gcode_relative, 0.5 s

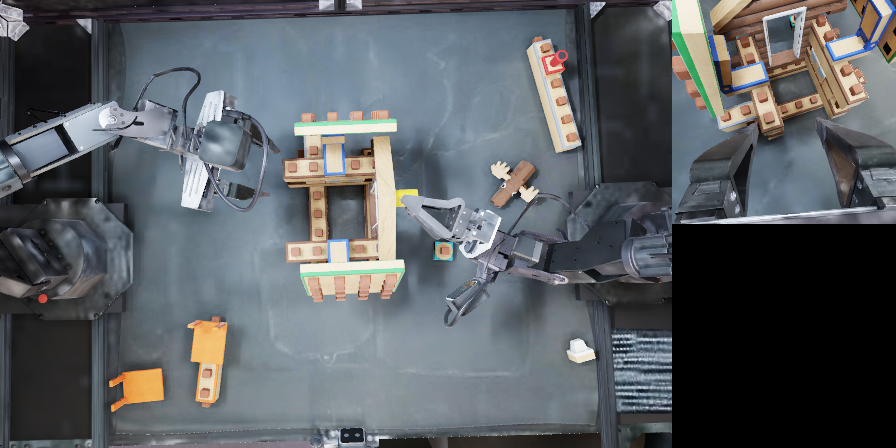R 63 -79 194, 38 93 -1, -1 0 -100, 22. L 115 115 171, -19 -71 -68, -97 24 1, 57. Camera -8 15 856, 7 1 -100, -3 -100 -1

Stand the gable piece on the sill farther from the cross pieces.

T1 G91 G1 X0.0 Y2.4 Z-3.0 A0.0 B0.0 C0.0 S0.0
T2 G91 G1 X0.0 Y0.0 Z0.0 A0.0 B0.0 C0.0 S57.8
